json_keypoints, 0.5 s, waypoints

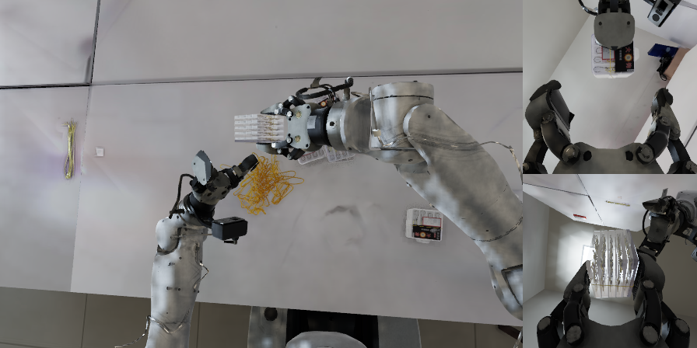R 465 134 305, 12 84 -53, -98 2 -20, 53. L 421 201 264, 61 -61 51, 16 -53 -83, 108. Camera 302 27 916, 13 18 -98, 3 -98 -18
{"right": {"points": [450.9, 32.6, 368.2, 501.0, 133.1, 312.2, 429.6, 134.2, 297.8]}, "left": {"points": [348.1, 275.2, 203.0, 430.9, 167.5, 210.5, 410.6, 235.5, 317.1]}}

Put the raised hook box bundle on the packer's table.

{"right": {"points": [451.1, 32.1, 371.3, 481.6, 133.2, 312.1, 450.2, 133.8, 305.6]}, "left": {"points": [348.7, 273.8, 203.4, 431.3, 166.1, 211.3, 410.9, 234.1, 317.5]}}
